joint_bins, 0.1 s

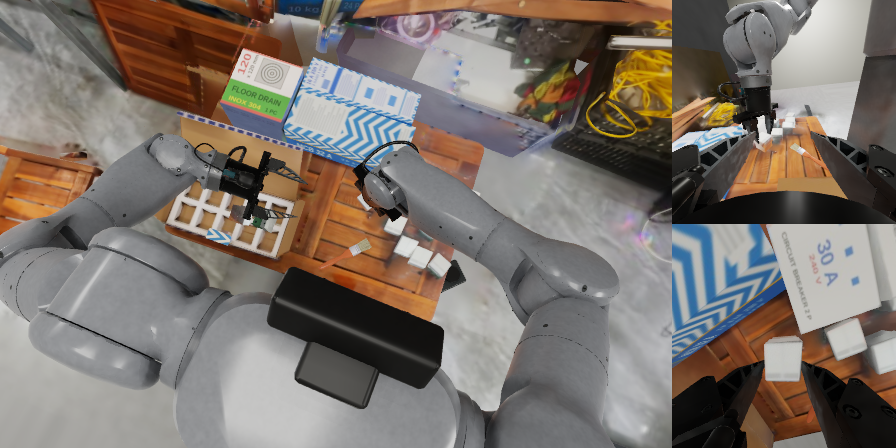R joints -39 -73 -5 -79 149 -8 -60, 340 39 87, 6 14 -99, -48 -87 -15, 41. L joints 105 -38 -72 -82 -30 -37 -66, 250 173 198, 14 -95 -27, -98 -11 -14, 70. Camera 71 18 1021, 19 7 -98, 38 -92 1

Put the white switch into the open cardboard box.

117 137 138 116 111 144 146 0 128 128 128 128 128 128 128 217
